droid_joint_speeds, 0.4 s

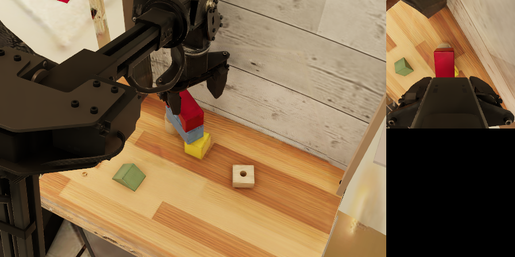R joints 3 20 5 1 66 -53, 358 19 110, -1 0 -100, 81 -58 0, 50. Camera -12 -155 636, 51 24 -83, 43 -90 0

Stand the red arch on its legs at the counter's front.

[0.00, 0.02, 0.00, -0.01, -0.03, 0.00, 0.00]
